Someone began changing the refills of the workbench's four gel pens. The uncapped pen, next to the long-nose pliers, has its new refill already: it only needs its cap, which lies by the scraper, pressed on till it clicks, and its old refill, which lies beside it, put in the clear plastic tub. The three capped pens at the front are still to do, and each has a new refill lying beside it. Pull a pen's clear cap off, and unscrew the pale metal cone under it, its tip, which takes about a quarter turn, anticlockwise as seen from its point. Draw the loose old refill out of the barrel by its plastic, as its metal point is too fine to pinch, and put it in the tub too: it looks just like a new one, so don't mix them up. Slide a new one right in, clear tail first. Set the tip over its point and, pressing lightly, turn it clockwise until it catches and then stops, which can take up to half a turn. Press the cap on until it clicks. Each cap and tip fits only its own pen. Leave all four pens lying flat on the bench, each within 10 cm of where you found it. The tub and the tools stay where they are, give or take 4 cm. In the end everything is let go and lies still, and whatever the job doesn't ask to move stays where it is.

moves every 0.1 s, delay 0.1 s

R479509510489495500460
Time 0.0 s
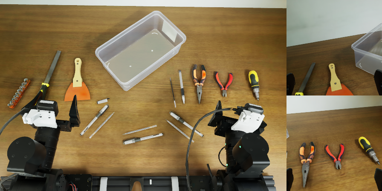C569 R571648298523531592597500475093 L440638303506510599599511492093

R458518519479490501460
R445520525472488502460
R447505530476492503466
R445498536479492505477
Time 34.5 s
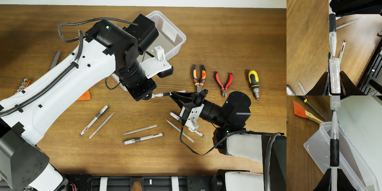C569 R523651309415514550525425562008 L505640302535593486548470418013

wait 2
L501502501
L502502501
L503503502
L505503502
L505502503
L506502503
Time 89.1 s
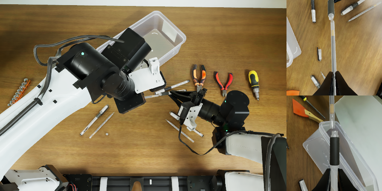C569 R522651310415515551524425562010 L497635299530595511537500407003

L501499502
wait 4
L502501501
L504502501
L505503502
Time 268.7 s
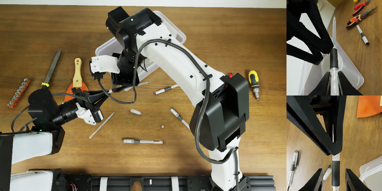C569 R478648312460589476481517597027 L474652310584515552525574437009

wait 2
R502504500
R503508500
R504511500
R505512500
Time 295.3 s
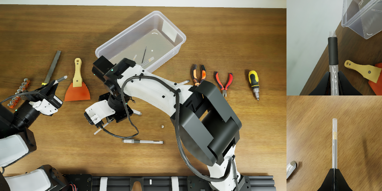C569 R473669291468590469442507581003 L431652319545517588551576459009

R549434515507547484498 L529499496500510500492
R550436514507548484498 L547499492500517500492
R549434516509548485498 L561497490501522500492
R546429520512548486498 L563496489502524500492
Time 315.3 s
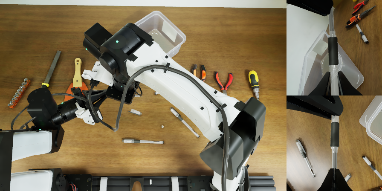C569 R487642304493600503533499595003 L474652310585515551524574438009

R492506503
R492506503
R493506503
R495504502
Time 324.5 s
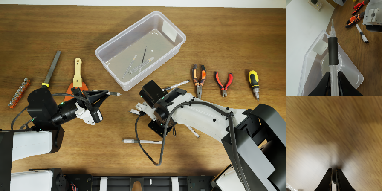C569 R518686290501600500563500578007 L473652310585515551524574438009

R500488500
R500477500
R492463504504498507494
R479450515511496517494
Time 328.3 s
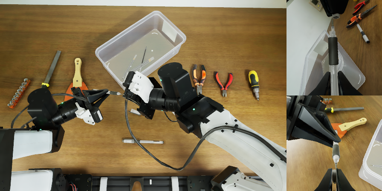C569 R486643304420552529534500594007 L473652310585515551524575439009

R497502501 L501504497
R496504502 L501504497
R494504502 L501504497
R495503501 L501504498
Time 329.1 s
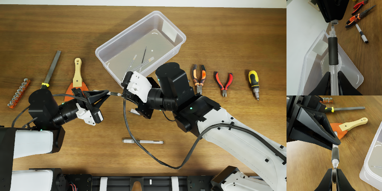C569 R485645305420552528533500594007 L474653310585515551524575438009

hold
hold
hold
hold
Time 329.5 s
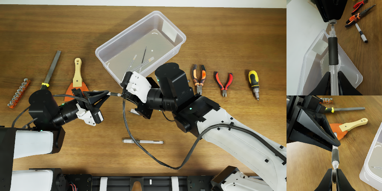C569 R485645305420552528533500594007 L474653310584515551524575438009

hold
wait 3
L500500499
R499501500
R498502501
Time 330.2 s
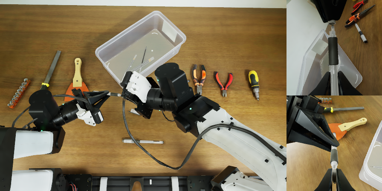C569 R485644305420552529534500594007 L474653310584515551524574438009

R496503501
R496504501
R497503501
R499502501
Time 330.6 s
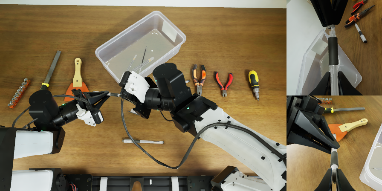C569 R484645305420552529533500594007 L474654310584516551524574438009

hold
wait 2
R498501500
R497502501
R497503501 L501499499501501500492
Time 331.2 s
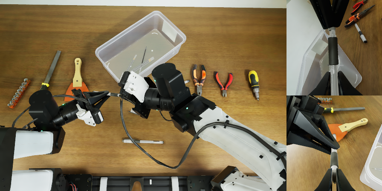C569 R483646305420552529533500594007 L474654310584515551524574438009

R497503502 L503498498501502500492
R498502501 L504497496501503499492
L505496495501504499492
R500501500489508503494 L507495493502506499492
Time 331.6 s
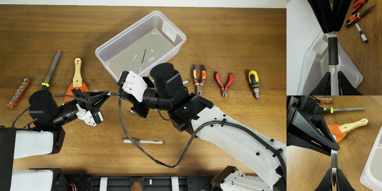C569 R482646306420552529534500594007 L474653310584515552524575438009

R500501500477515506494 L508494492502507498492
R500502500468520509494 L508495492502507498492
R500502500464523511494 L508495492501507499492
R501504499462524511494 L508497491500507499492
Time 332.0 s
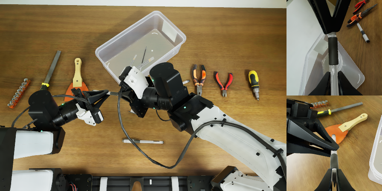C569 R482646306420552529545520587007 L474653310584515552525576439009

R501504499460525511494 L508497491501507499492
R501503499460525512494 L509496491502508499492
R501503499460525512494 L508496492501507499492
R502503499460525512494 L508496492501507499492
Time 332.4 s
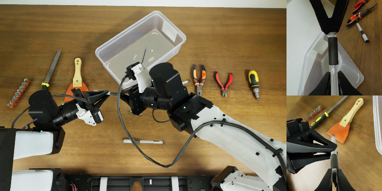C569 R482646306420552529558555560007 L474653310584515552525575439009

R502503499460526512494 L508496492501507499492
R501503499460526512494 L508495492502507499492
R501503500460526512494 L508495493502507499492
R501503499460525512494 L508495493502507499492
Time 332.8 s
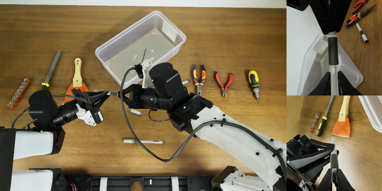C569 R482646306420553529559579519007 L474653310584515552525575438009

R501503499460525512494 L508495493502507499492
R500500500500500500494 L500500500500500500492
R500500500500500500494 L500500500500500500492
R500500500503498499494
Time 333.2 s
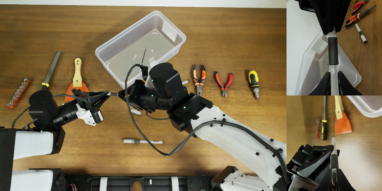C569 R482646306420553529554584493007 L474653310584516552525573437009

hold
hold
R500500500515491495494
R500500500530481490494 L500500500502501501492
R500500500543473486494
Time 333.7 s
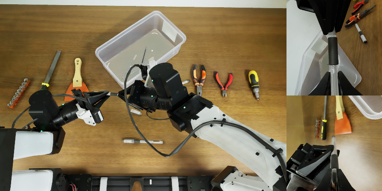C569 R482646306420553529556583500007 L474653310584516552525573437009

R500500500550468484494 L500500500503501501492
R500500500553466483494
R499499500555465483494
R499500500540474487494
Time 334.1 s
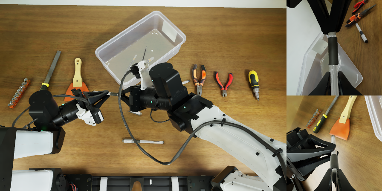C569 R482646306420553529560563549007 L474653310584515552525574438009

R500500500526483492494
R500500500514491496494
R500500500508495498494
R500500499504496499494
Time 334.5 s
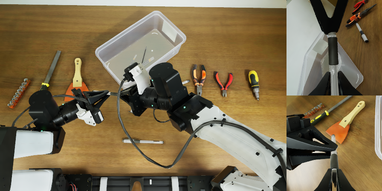C569 R482646306420553529555543572007 L474653310584515552525575439009

R500500499503497499494
hold
hold
hold
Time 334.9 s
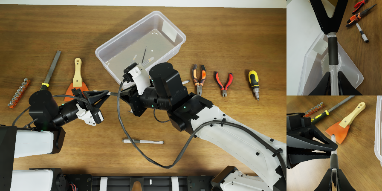C569 R482646306420553529554540574007 L474653310584515552525575439009

R499500500 L502499497500502500492
L505497495501504499492
L507495493501506499492
L509494491502507499492
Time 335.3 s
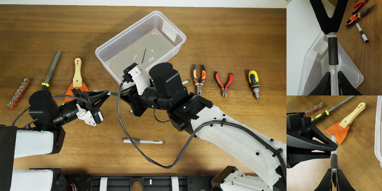C569 R482646306420553529554539575007 L474653310584515552525575439009

R499500500489507504494 L511492489503509498492
R499500500478513507494 L513490487503511498492
R500501500469519510494 L513491487503511498492
R500500501464523512494 L513491488503511498492
R500501500461525513494 L513491488503511498492
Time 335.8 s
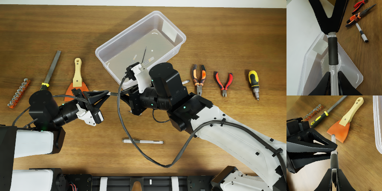C569 R482646306420553529558554561007 L474653310584515552524575439009

R500501500460525513494 L513491488503511498492
R500501500460526513494 L513491488503510498492
R500501500459526513494 L513491488503510498492
R500501500459526513494 L513491488503510498492
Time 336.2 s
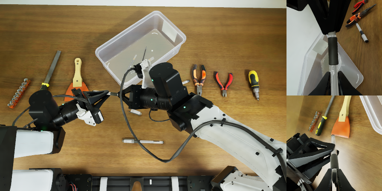C569 R482646306420553529560577523007 L474653310584515552524575439009

R500501500459526513494 L513491487503511498492
R500502500459526513494 L513491487503511498492
R500502500459526513494 L513491487503511498492
R500500500500500500494 L500500500500500500492
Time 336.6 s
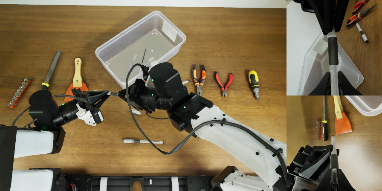C569 R483646307420553529550585482007 L474653310584515552525575439009

R500500500500500500493
hold
hold
hold
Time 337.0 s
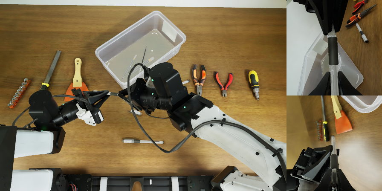C569 R483646306420553529549585478007 L474653310584515552525575439009

R500500500499501500514
R500500500499501500514
R500500500499501500510
L495501506499496501492
L494502508499494501492
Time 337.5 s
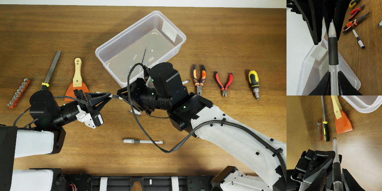C569 R483646307420553529549585478019 L476653308587513547522575438009

L494502508499494501492
L494501508500494501492
L495501506500495501492
R509495497 L496500505500496500492
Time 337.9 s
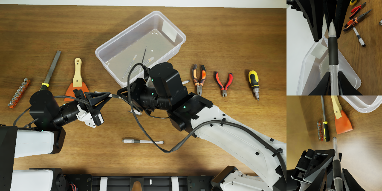C569 R482646307420553529548585478019 L475653309586514549523575438009

R517490495 L498500502
R521489494505496499512
R522490495511492498512 L500502499
R519507494520483492506 L491501502498498500492
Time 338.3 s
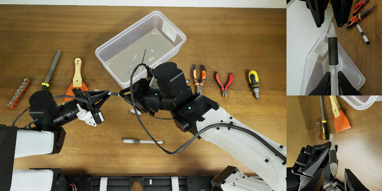C569 R486644305421554528550584478028 L474653310585514552524576440009

R516521493527476487500 L481500507498495500492
R514531491532471484500 L471496511500492501492
R515540490534469482500 L467489514504492501492
R516546489534468480500 L478486511506496502492
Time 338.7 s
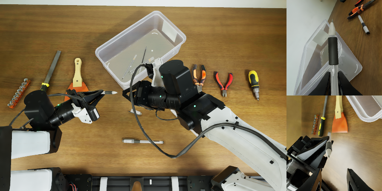C569 R488647305421556526561578517031 L466655313578518559531571437009

R516545490535467480500 L491486507507500502492
R515542491535467481500 L499487504507503502492
R516542491535467481500 L500488503506503501492
R517542492536468480500 L500488503506503501492
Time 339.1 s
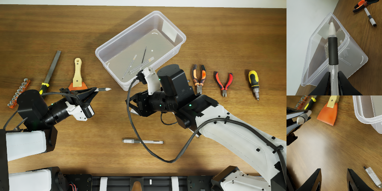C569 R490656304425562522562557554031 L464655314577518561532572438009

R517542493537468480500 L500489503506503501492
R517541494536468480500 L500491503505502501492
R517541493536468479500 L500495501503501501492
R516546492525477484500 L500496501
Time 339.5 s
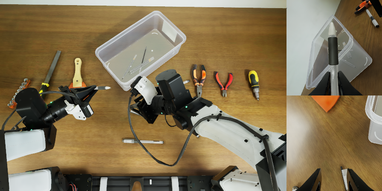C569 R492664304429567523548521585031 L464652314578516560531575441009

R514551491515486489500 L499498501
R513543487504492492500
R512530485499495494500
R509515488499497496500
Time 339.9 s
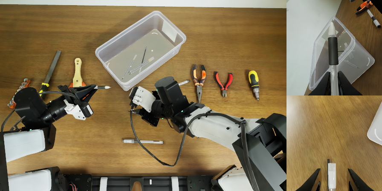C569 R494675304433569526536501593031 L463651315578515560530576442009

R509513489499498497500
R509513489498498497500
R509513489498498497500
R507510491
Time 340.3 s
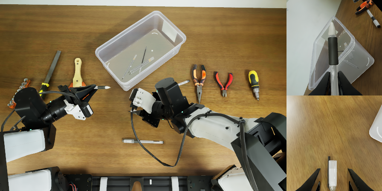C569 R495676303433570525535500594031 L463652314578515560530576442009

R505507494
R503504497
R501502498
hold
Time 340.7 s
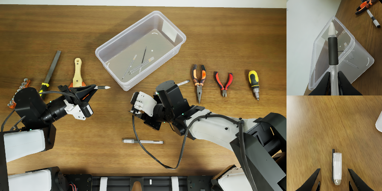C569 R496678301434571524534500594031 L463652314578516560530576442009

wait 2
R499502502
R497503504
R495505505
R492503507501501502500
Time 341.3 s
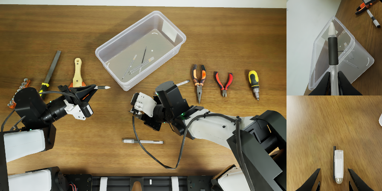C569 R496680301435573522534501594031 L463652314578516560530576442009

R493504507
R494507505
R496509503
R498510501
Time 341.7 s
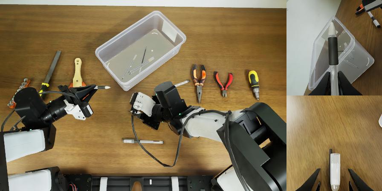C569 R495683303434571524534500594031 L463652314578516560530576442009

R499507499
R499503499
hold
hold
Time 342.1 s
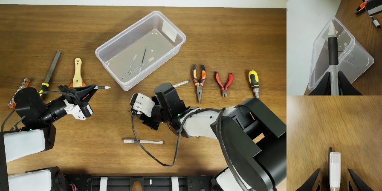C569 R495685303434571524534500594031 L463652314578516560530576442009

hold
hold
hold
R499500499500500500469
R499500500500500500469
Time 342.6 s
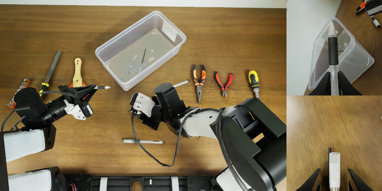C569 R495685303434571524534501594021 L463652315578516560530576442009

R499500500500500500488
R499500500500500500488
R499500500500500500488
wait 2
R500490501
R500480501
R500462501499500497490
R498445505499501495490
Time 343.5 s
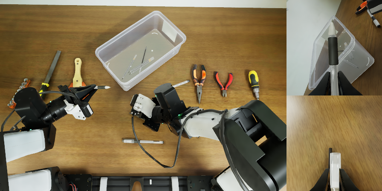C569 R496685300436574520535505594013 L463652315578516561530576442009

R494422513498501491490 L506500498500502500492
R492407517497502488490 L511500495500504500492
R493401518497503486490 L515500494500506500492
R495402517497503485490 L518500492500507500492
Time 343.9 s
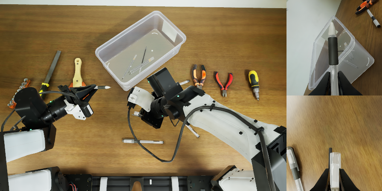C569 R498667297452588505536515592013 L464652314578516560530576442009

R494415516497504486490 L519500492500508500492
R491433516496503486490 L520500491500508499492
R488463514498503491490 L520499491500508499492
R484483515502502497490 L520500491500508500492
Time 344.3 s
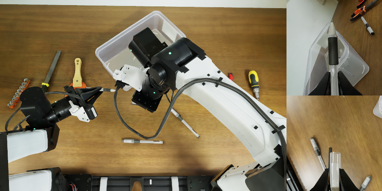C569 R496641299471595495541517590013 L469652312583516554525576440009

R484495512503502500490 L515501493500506500492
R483499510 L509500495500504500492
R487496508503501501490 L506500497
R491492508503501502490 L505500497
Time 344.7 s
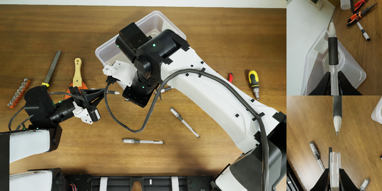C569 R492643301473596494542517589013 L472652311584516551523576439009

R495488508504501503490 L505500497
R495487508504501503490 L505500497
R496488508504500503490 L504500498
R496488507504500503490 L503500499
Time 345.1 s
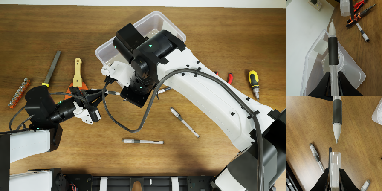C569 R491643301473596495543517589013 L472652311585516551523576438009

R497490506503500502490 L502500499
R498493504
R500496502
hold
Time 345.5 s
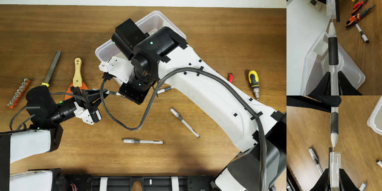C569 R490641303471596498542515589013 L473652310585516550522576438009

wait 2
L501501500
L501501501
R500501500
R498501501
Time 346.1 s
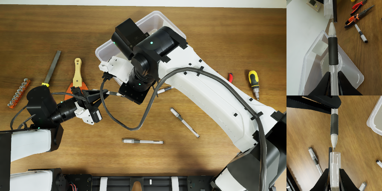C569 R490641303471596498542515589013 L473652310585516549522575438009

R497502501
R495504502
R493505502
R491506503
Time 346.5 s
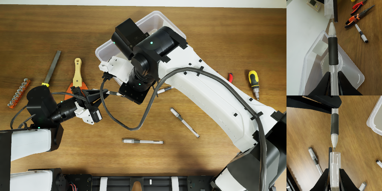C569 R490641303471596498542515589013 L473652311585516549522575438009

R492505502
R493503501
R494501501
R494501501
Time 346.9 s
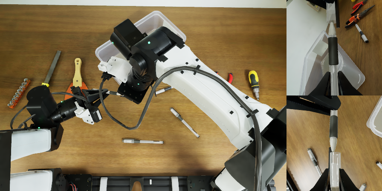C569 R490642304472596498542515589013 L473652311585516550522576438009

R494502500
R495502500
R496502500
R497501500
